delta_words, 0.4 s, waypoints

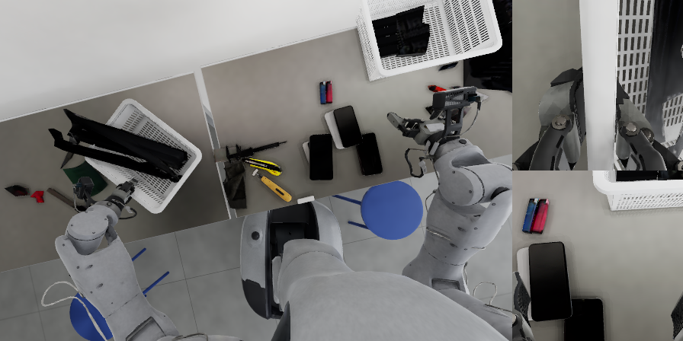R 405 566 172, -13 57 81, 99 -1 16, 121. L -470 701 -41, -9 87 48, 56 -36 75, 9. Camera 768, -4 100 1, 100 4 0

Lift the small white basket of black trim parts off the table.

L right 13 up 86 away 7 tipaway 1 tipleft 1 close 9
